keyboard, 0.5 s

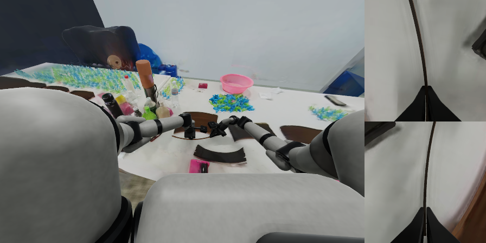R 199 616 451, -56 81 -16, -27 1 96, 3. L 59 617 434, 18 98 -3, -8 -2 -100, 2. Base. Camera 632, -1 72 70, 100 1 0

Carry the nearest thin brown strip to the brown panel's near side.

R> d2 f2 w1 z15 L> d2 r1 w1 e1 z11
